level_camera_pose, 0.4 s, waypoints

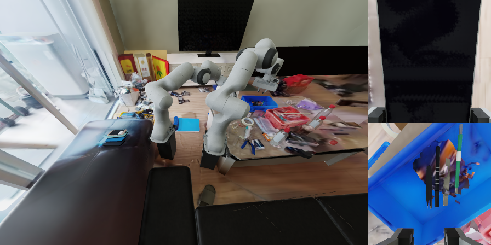R 744 585 986, -17 96 -22, 79 0 -62, 28. L 512 713 1058, 14 99 0, 1 0 100, 73. Camera 760, 0 72 70, 100 0 0
R686646497483596478579500438028 L628678514514599500501500600073

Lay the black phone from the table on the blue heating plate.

L605673514514599500501500600055
